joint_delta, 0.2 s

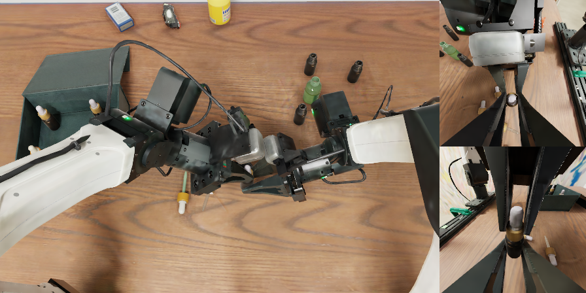R joints 16 112 47 -15 -75 -78, 244 -10 83, -22 94 -26, 97 22 -2, 22. L joints -28 87 48 -22 40 43, 245 -5 129, 3 -75 -67, -99 -10 7, 18. Camera 6 -4 711, 44 7 -90, 5 -100 -5

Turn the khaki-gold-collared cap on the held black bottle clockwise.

R497503503493494493488 L532613631309580799486
